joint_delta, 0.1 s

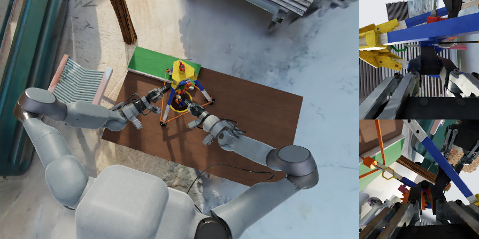R joints -157 -50 69 97 -37 -25 38, 490 19 380, 47 87 -15, -41 37 83, 13. L joints -10 -37 101 -101 12 22 -56, 518 88 417, 78 -63 7, 10 1 -99, 24. Camera 115 -83 1541, 23 7 -97, 30 -95 0

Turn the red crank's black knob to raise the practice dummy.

R501506501482503515511487 L500500500500500500500476
